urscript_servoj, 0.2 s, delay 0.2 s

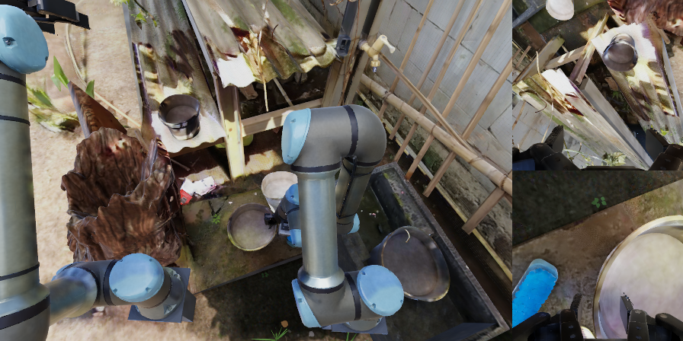R joints 100 -46 145 -193 -80 13, 311 -65 133, 3 20 -98, 2 98 20, 45. L joints 97 -116 82 -99 -112 3, 374 386 956, 67 -29 -68, 16 96 -24, 88. Camera -163 -15 1269, 55 4 -83, 5 -100 -1
servoj([1.7442, -0.7987, 2.5324, -3.3751, -1.3902, 0.2196]) # right
rq_move(125) # right
servoj([1.6899, -2.0268, 1.4276, -1.7286, -1.9518, 0.0497]) # left
rq_move(0) # left

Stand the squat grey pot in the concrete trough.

servoj([1.7493, -0.7554, 2.5187, -3.4074, -1.3911, 0.2337]) # right
rq_move(126) # right
